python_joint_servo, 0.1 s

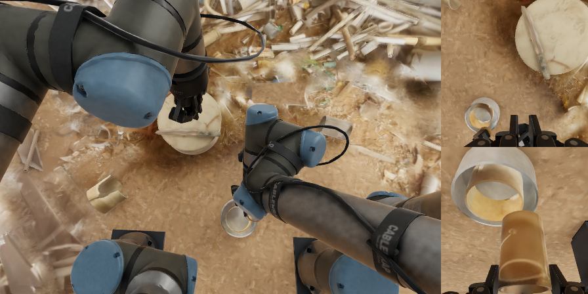R joints -37 -94 -138 -68 122 39, 147 -76 177, -65 -3 -76, 8 -100 -3, 52. L joints -99 -72 -108 -91 89 -79, 330 83 450, 0 1 -100, 94 -35 0, 14. Camera 82 7 906, 34 4 -94, 4 -100 -2
right.servo_j([-0.653, -1.645, -2.403, -1.183, 2.122, 0.679])
right.gripper.move(0.052)
left.servo_j([-1.729, -1.250, -1.881, -1.596, 1.555, -1.378])
left.gripper.move(0.014)

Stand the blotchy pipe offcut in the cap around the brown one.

right.servo_j([-0.609, -1.766, -2.391, -1.062, 2.199, 0.755])
right.gripper.move(0.012)
